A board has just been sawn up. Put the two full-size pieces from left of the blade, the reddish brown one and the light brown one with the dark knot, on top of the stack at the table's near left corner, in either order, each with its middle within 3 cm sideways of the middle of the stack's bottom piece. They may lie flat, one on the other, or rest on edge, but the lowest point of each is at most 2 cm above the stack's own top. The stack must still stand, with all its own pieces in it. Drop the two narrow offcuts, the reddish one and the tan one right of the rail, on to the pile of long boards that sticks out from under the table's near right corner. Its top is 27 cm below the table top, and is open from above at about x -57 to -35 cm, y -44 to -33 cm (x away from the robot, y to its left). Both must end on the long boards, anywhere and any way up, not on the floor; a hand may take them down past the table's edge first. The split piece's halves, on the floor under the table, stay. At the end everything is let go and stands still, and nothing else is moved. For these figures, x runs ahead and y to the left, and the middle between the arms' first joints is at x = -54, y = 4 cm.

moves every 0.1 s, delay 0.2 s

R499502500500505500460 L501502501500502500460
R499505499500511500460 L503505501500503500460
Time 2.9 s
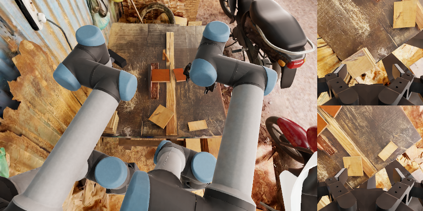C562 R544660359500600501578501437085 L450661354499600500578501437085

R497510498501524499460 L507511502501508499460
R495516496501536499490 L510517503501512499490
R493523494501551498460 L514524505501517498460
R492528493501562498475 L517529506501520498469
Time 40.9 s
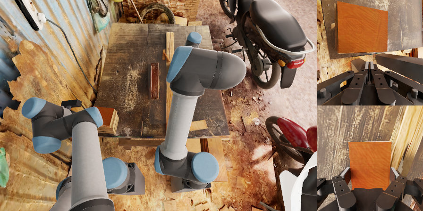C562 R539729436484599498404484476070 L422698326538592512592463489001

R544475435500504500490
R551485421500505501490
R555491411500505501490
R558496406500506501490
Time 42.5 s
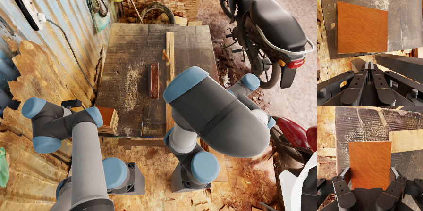C562 R590722353481598500402481493070 L422698326538592512592463489001

R557502400499506500490
R554506402499505501490
R551511405500505501490
R540526414500504501490
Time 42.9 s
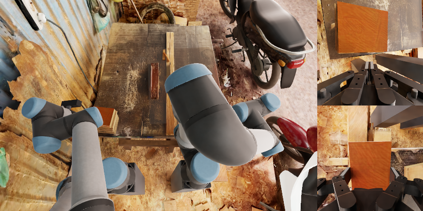C562 R605723330480598500402480498070 L422698326538592512592463489001

R530540424500503501490
R514562438
R502579449
R492593458
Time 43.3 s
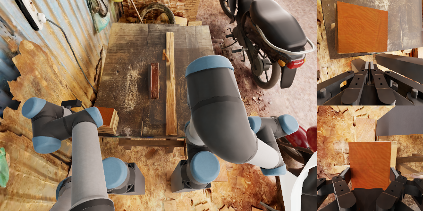C562 R614730310479598500402479501070 L422698326538592512592463489001

R485601464
R482605467
R479607469
R479605471
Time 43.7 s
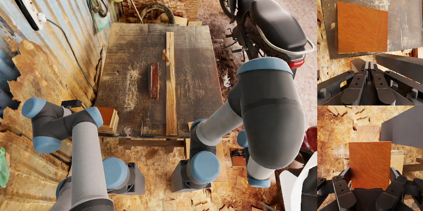C562 R613753299479598501402479501070 L422698326538592512592463489001

R479604472
R480595476
R482587480
R485571486
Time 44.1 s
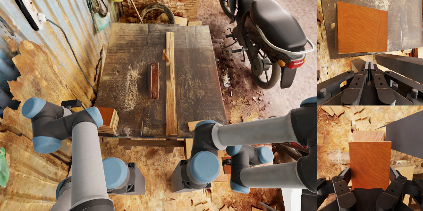C562 R608779293479598501402479501070 L422698326538592512592463489001

R489558491
R493541495
R496529497
R498518498
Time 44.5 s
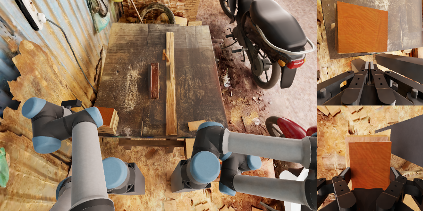C562 R605795290479598501402479501070 L422698326538592512592463489001

R500510498
R501506499
R502503499
R502502499
